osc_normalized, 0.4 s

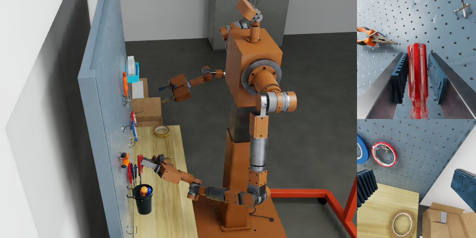R 386 -396 287, 94 0 -35, 10 -96 27, 88. L 512 305 387, 81 9 57, 28 -92 -25, 23. Camera 491 1561 1452, -8 -82 -56, -99 10 0

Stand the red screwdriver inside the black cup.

[0.000, 0.000, 0.000, 0.000, 0.000, 0.000, -1.00, 0.002, 0.038, -0.139, 0.000, 0.000, 0.000, 1.00]
